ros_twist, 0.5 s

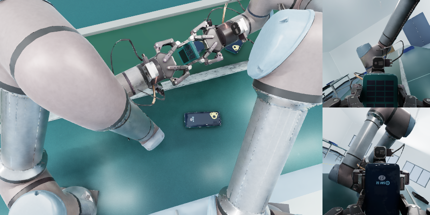R 511 -39 192, -57 82 0, 72 51 47, 58. L 492 -39 220, 58 -82 0, -72 -51 -47, 59. Camera 77 -2 765, 38 6 -92, 9 -100 -3

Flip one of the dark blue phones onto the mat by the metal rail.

right_twist: {linear: {x: 0.000, y: 0.001, z: 0.000}, angular: {x: 0.00, y: 0.00, z: 0.00}}
right_gripper: {position: 0.040}
left_twist: {linear: {x: -0.001, y: 0.000, z: 0.000}, angular: {x: 0.00, y: 0.00, z: 0.00}}
left_gripper: {position: 0.080}
